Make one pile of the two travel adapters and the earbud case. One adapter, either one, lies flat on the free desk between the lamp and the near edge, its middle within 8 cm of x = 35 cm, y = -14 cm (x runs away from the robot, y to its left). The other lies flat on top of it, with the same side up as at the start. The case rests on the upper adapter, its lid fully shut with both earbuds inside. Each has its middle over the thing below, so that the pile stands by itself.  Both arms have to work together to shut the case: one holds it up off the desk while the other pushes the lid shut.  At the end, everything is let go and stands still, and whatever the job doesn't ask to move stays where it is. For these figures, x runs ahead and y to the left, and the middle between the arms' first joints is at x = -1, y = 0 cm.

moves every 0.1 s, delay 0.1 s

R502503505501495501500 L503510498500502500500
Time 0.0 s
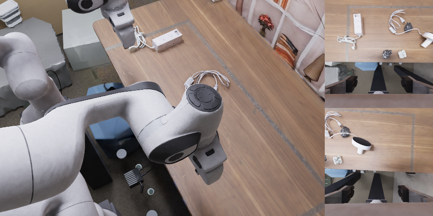C559 R518681315498600497549498413079e418593262 L463678425502600500545500411079e359594372

R503506509502489501500 L505520496500503500500
R505509514502484501500 L509535493500506501500
R507513519502481501500 L511547490500508502500
R507515521501481502500 L513553489499509502500
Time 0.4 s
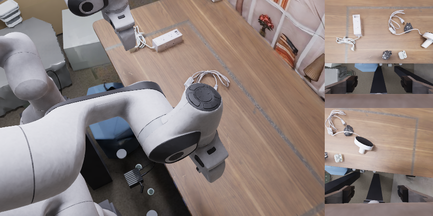C559 R518681316499600497557498418078e419593262 L464681425503600501544500410078e361593373

R508516521501481502500 L514556489499510503500
R509516521500480502500 L515556489499510502500
R510515520500481502500 L514554489499510502500
R510515520500480501500 L514554489499510502500
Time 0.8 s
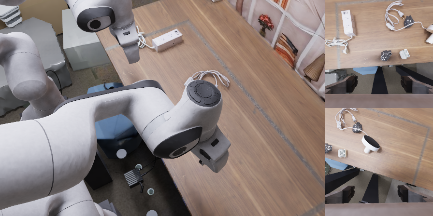C559 R520684322499600498571499430078e425591263 L468695423503600502537500407078e370590378

R511515520500480501500 L513555489498510503500
R511515519500480501500 L512554489498510503500
R511515519499480501500 L511555490498510502500
R511515519499480500500 L509557491499510502500
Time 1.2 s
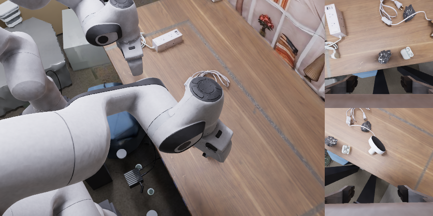C559 R521688327499600499583500444078e431589265 L471709420502600501529501404078e383587384

R511515519499480500500 L508556491499510502500
R511515519499480500500 L505557493499510502500
R511515519499479500500 L503558494499510502500
R511515518498480500500 L502555496499510502500
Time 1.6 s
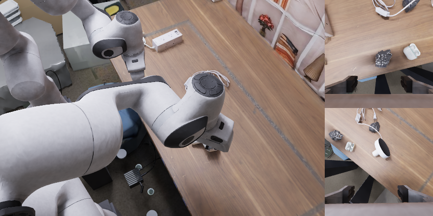C559 R523691332499600499592501461078e437588268 L473723419502600501521500402078e399588391

R512516520498477499500 L501550497499509503500
R513517523498475499500 L502545498499508503500
R514519525499472499500 L504532499500506502500
R514520527499471500500 L505521500500505501500
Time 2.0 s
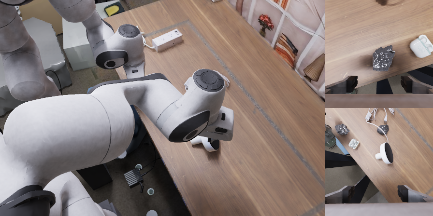C559 R525694337500600499598500482078e443587272 L472736418501600500515500401078e413591396

R515520527498471500500 L504512500500504501500
R515520528498471500500 L503506500500503501500
R515519528498471499500 L502504500500503501500
R515519528499471499500 L501504500
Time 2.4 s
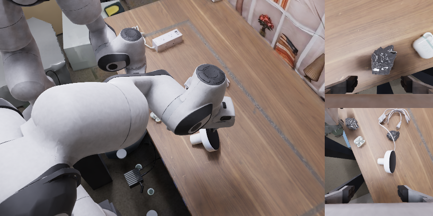C559 R528698344500600499599500510078e450587278 L473739418500600500514500401078e418593398

R515519528499471499500 L501505499
R515519528499471500500 L501505499
R515519528499471500500 L501505499
R515520529499471500500 L501505499
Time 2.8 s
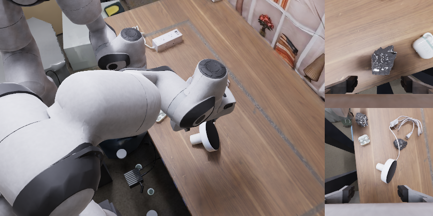C559 R531702352501600499593500538078e456588284 L473739418500600500513500401078e418593398

R514520529499471500500 L500505499
R514520530499471500500 L500505500
R513520530500471500500 L500504500
R513519531500471500500 L501504500
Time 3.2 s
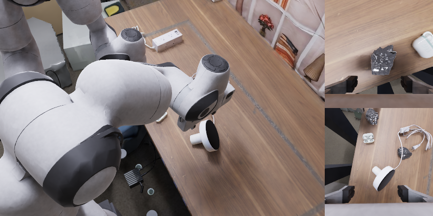C559 R534706359501600499578500563078e462590291 L473739418500600500512500401078e418593398

R512520531500472500500 L501503500
R511520532500472501500 L501503500
R511520532500472501500 L500503500
R511520532500472501500 L500503500
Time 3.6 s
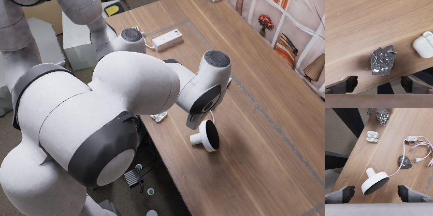C559 R537710366501600499557500582078e467592297 L474739418500600500512500401078e418593398

R512520532501472501500 L500503500
R512520531501472501500 L500503500
R512521530501472501500 L500503500
R513521529501472501500 L500503500
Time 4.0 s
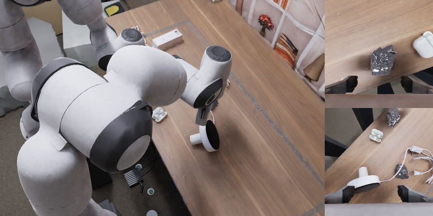C559 R539714374501600499531501595078e472596303 L474739418500600500511500401078e418593399

R513522529501472501500
R513523528500472500500
R513524528500471500500
R513524527500471500500
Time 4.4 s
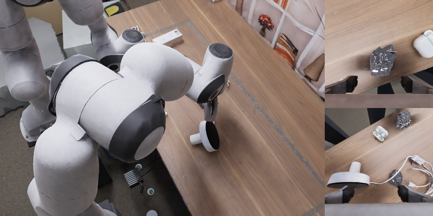C559 R542718382500600500504500600078e477600309 L474740417499600500511500401078e419593399

R514525526500471499500
R514525525500471499500
R514526525500471499500
R514526525500471499500
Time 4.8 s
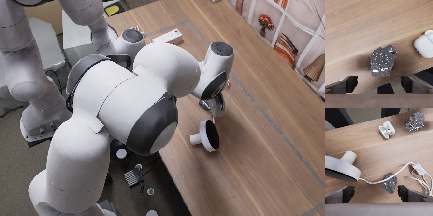C559 R544724388500600500476500597078e482605313 L474740418499600500511500401078e419593399

R514527525500471499500
R513527525500471500500
R513527525500471500500
R513526524500472500500
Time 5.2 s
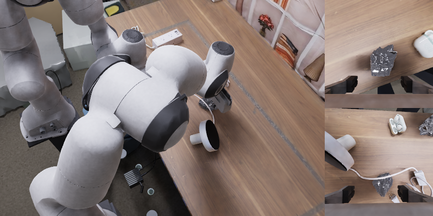C559 R546730395500600500449500586078e488611317 L474740418499600500511500401078e419593399

R511520519500479500500
R509518516499482500500
R508515514499484499500
R507513512499484500500
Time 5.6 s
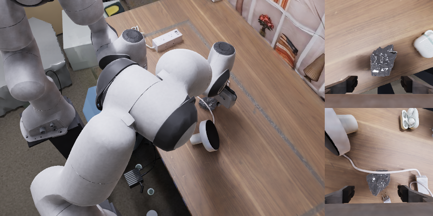C559 R549735400500600501432499574078e492617320 L474740418499600500511500401078e419593399

R506512511499486500500
R505511508499489500500
R506511507498490500500
R505511507498490500500
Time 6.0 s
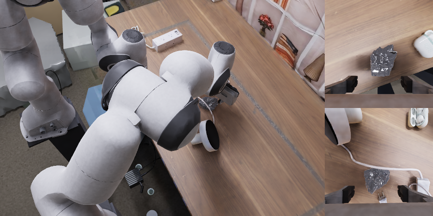C559 R550737403500600501424499565078e494620321 L474740418499600500511500401078e419593399

R505511508498489500500
R505510507499490500500
R504509505499493500500
R504507503499496500500
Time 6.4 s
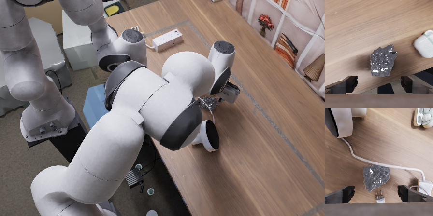C559 R550739405500600501419500559078e495622322 L474740418499600500511500401078e419593399

R503506501499497500500
R502505501499497500500
R502504501499497500500
R502504501
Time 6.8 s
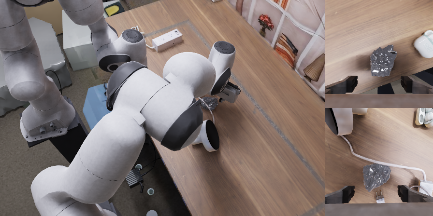C559 R551739405500600501418500558078e496622323 L474740418499600500511500401078e419593399

R502504501
R502505500
R502505500
R502505500
R501504500
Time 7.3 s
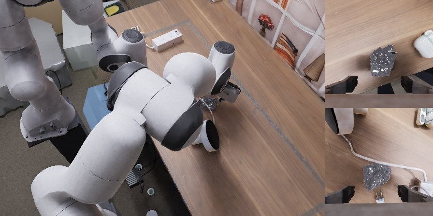C559 R551739405500600501418500557078e496623323 L474740418499600500511500401078e419593399

R501503501
R501502501
R501502501
hold
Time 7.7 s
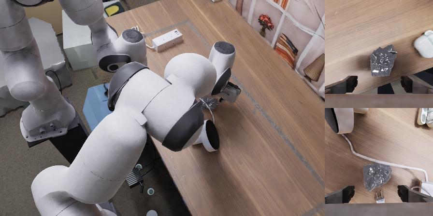C559 R551740405500600501418500557078e496623323 L474740418499600500511500401078e419593399

hold
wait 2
R495509495499501500500
R492514491
R490516490500503500500
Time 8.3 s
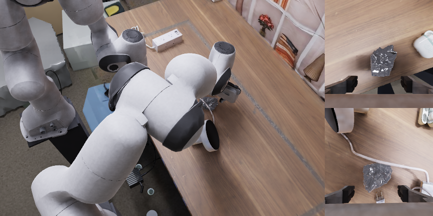C559 R551741405500600500417500556078e497624323 L474740418499600500511500401078e419593399

R490517490500503500500
R491515491501504499500
R492513492501504499500
R493511493501504498500
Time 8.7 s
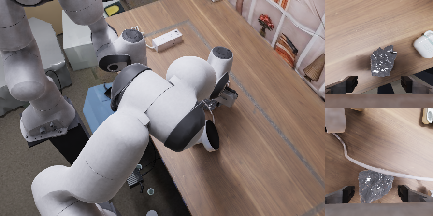C559 R549745403499600499417499556078e498625323 L474740418499600500511500401078e419593399

R495508494501503498500
R497508494501503498500
R498508495501503498500
R498509495501503498500
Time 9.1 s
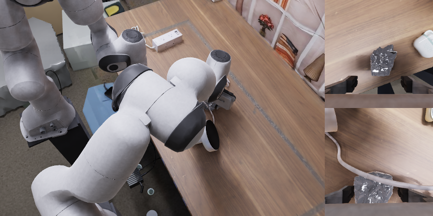C559 R547749402498600499418499557078e498626324 L474740418499600500511500401078e419593399

R498509495501503498500
R498507496501503498500
R499504496501503498500
R499501496501502498500
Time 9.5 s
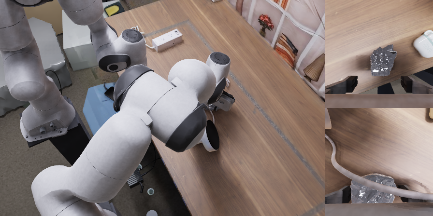C559 R547751402498600499418499557078e499627324 L474740418499600500511500401078e419593399

R499500497501502497500
R499500497501502497500
R499500497501503498500
R499500496501503498500
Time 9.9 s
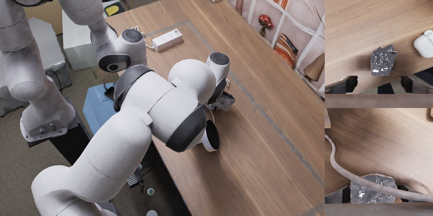C559 R547751402498600499418499557078e499627324 L474740418499600500511500401078e419593399

R499500496501503498500
R499500496501503498500
R499500496501503498500
R499500496501503498500
R498500496
R498499497
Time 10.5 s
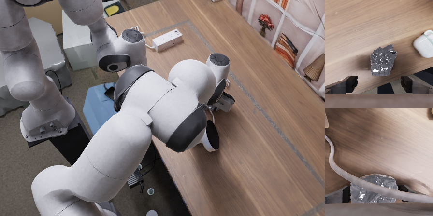C559 R547752401499600500419499559078e499627324 L474740418499600500511500401078e419593399

R498497498
R498496499
R498496499
R498496499
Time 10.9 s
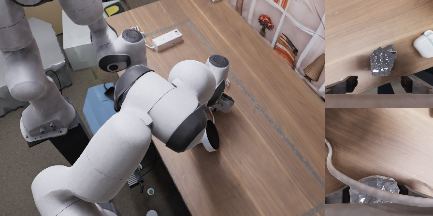C559 R547752401499600500420499560078e499627324 L474740418499600500511500401078e419593399

R499496499
R499496500
R500498500
hold
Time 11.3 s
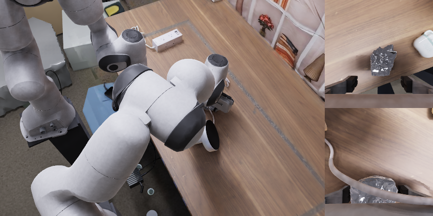C559 R547751401500600500420500559078e498626324 L474740418499600500511500401078e419593399

hold
hold
R500500500500500500494
R500499500500500500494
R500499500500500500489
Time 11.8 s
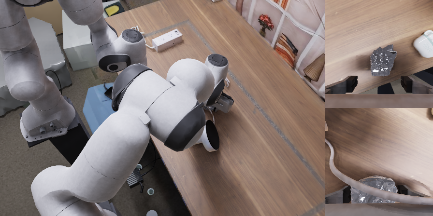C559 R547751401500600500420500559070e498626324 L474740418499600500511500401078e419593399

R500500500500500500489
R500499500500500500489
R500498500500500500489
R503487504500500500494
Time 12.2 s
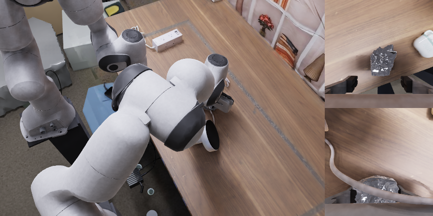C559 R547751401500600500420500560056e498626324 L474740418499600500511500401078e419593399

R506475508500500500494
R504453506500501500494
R500436503499503501504
R485433487499506502500
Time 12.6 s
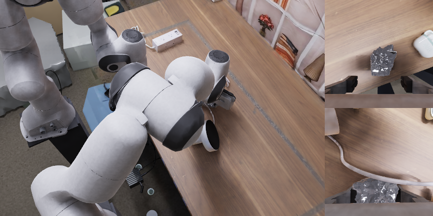C559 R548745402502600500420501560055e496623322 L474740418499600500511500401078e419593399

R470437471500508503500
R461453460500509504500
R457465455500508504500
R459473456501508504500
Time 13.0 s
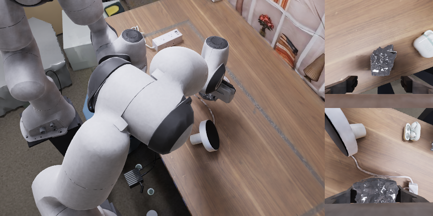C559 R543727397503600499424503565055e489610315 L474740418499600500511500401078e419593399

R469482469502506504500
R472486470502506503500
R474489468502507503500
R472490465503507503500
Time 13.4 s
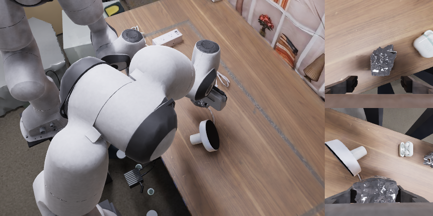C559 R534722386503600498428504569055e480601308 L474740418499600500511500401078e419593399

R477491472503506503500
R477492469503506502500
R476493467503506502500
R474495463503507502500
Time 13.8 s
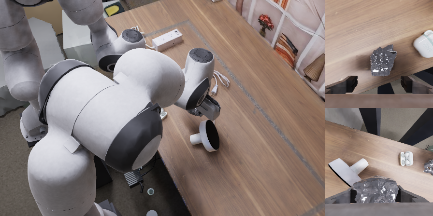C559 R528720376502600498431503573055e474596302 L474740418499600500511500401078e419593399

R479496471502506502500
R479495469502506502500
R478495467502506501500
R476495463503506501500
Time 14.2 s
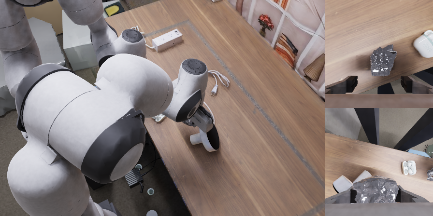C559 R522720366501600498436502577055e468592297 L474740418499600500511500401078e419593399

R481495471503505501500
R482499469503505501500
R483504468502505501500
R482509463502506501500
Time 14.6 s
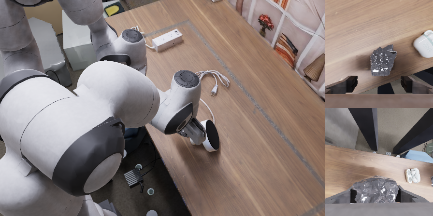C559 R516721356501600498441502581055e461590292 L474740418499600500511500401078e419593399

R487507473502504501500
R493516477502505501500
R500525482503505501500
R503535482503507501500
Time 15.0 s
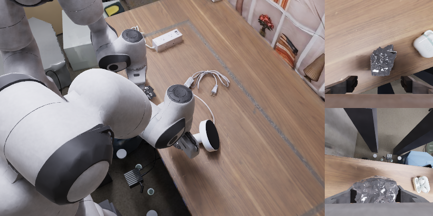C559 R512724346501600498445502583055e458589290 L474740418499600500511500401078e419593399

R504531488502505501500
R506538492501505502500
R507539497500504502500
R509539499500505502500
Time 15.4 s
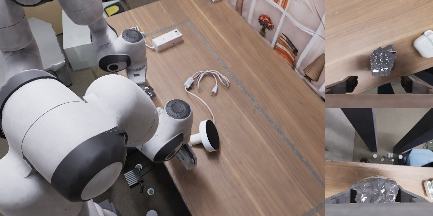C559 R512732341502600500450501586055e464590292 L474740418499600500511500401078e419593399

R509538499501504502500
R508533502501503502500
R508528506
R508524509
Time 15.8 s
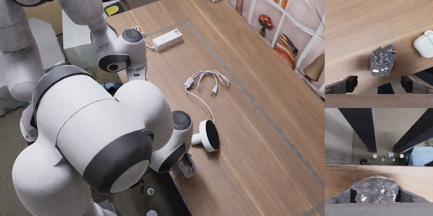C559 R512741337501600500454500589055e473594296 L474740418499600500511500401078e419593399

R508520510
R508518510
R508517509
R508517509
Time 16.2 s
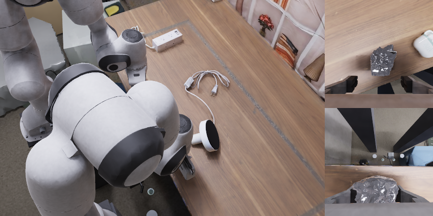C559 R512745337500600500454500589055e478596299 L474740418499600500511500401078e419593399

R508518509
R507516509
R507513508
R507510508
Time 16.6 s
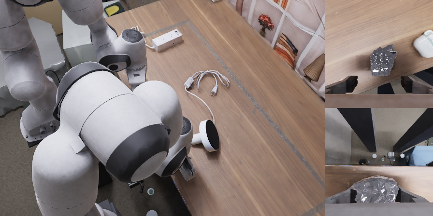C559 R512747338500600500454500589055e480598301 L474740418499600500511500401078e419593399

R508508508
R508507508
R508507508
R508507507
R507508507
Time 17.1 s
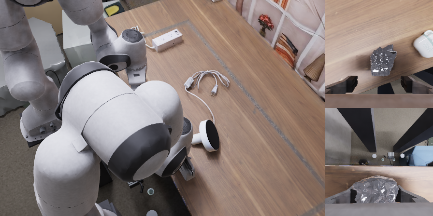C559 R512748338500600500454500589055e480598302 L474740418499600500511500401078e419593399

R507507506
R505507505
R505506505
R504505505
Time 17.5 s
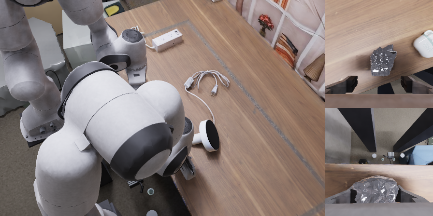C559 R513749338500600500454500589055e481599302 L474740418499600500511500401078e419593399

R504505505
R504505505
R504505505
R504505505
R504505504
R503504503
R502503501
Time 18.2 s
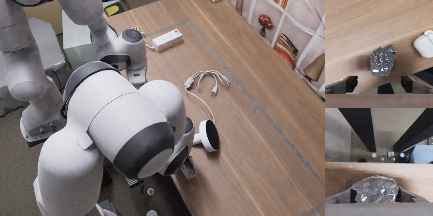C559 R514749339500600500454500589055e482600303 L474740418499600500511500401078e419593399

hold
hold
hold
hold
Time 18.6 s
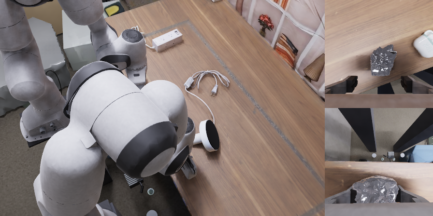C559 R514750340500600500454500589055e483600303 L473740418499600500511500401078e419593399

L504508500
L507514499
L508516499
L510521499
L511523499
L511524499
L510524499500499499500
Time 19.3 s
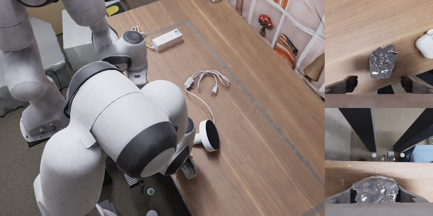C559 R514750340500600500454500589055e483600303 L474742417499600499511500401078e422595400

L509519499
L508518499
L508517499
L508518499
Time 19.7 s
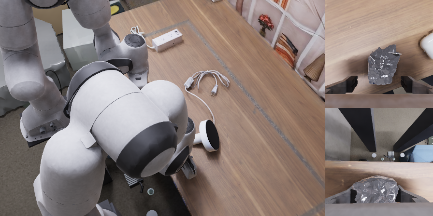C559 R514750340500600500454500589055e483600303 L475746417499600499511499401078e426597402

L508517499
L507516499
L507513499
L507511499
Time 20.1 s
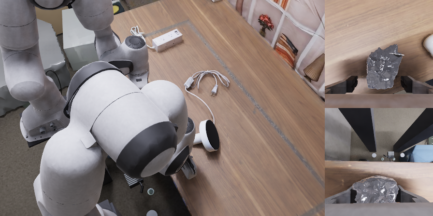C559 R514750340500600500454500589055e483600303 L475748417499600499511499401078e428598402

L507509499
L507509499
L506509499
L506509499
L506509499
L506509499
L506509499
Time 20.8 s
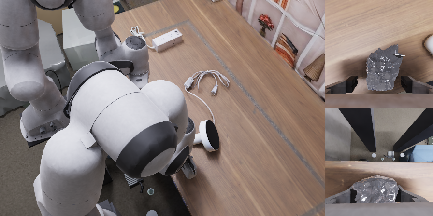C559 R514750340500600500454500589055e483600303 L475748417499600499511499401078e429599403

L505508499
L504507499
L502504500
hold
